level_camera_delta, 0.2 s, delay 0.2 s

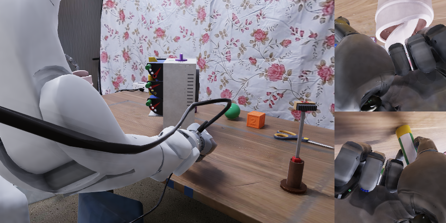R 42 355 813, -33 75 57, -86 1 -50, 24, tips -57 -151 229, -55 -184 229, -25 -142 131, -7 -151 124, 12 -154 121. L -433 208 1259, 47 87 -12, 42 -11 90, 93, tips -67 113 226, -69 224 224, -20 145 129, -1 149 124, 18 154 119. Camera 394, 0 28 96, 100 0 0

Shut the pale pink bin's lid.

R500500500500500500476t500500500i500500500m500500500r500500500 L512512482499501500502t500500500i500500500
